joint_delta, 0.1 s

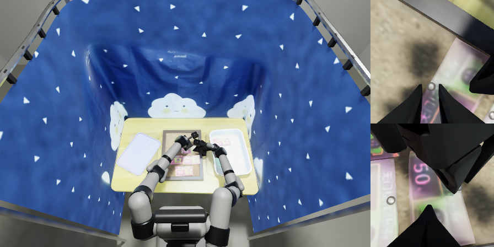R joints -19 22 -19 -72 -7 1 -68, 534 -88 21, 11 76 -64, 99 -15 0, 0. L joints -38 -9 -35 -48 -14 48 -43, 572 -52 22, 18 -33 -93, -87 -50 0, 19. Camera -112 -25 1343, 56 0 -83, -2 -100 -1

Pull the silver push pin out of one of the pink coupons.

L501503495492506502505489
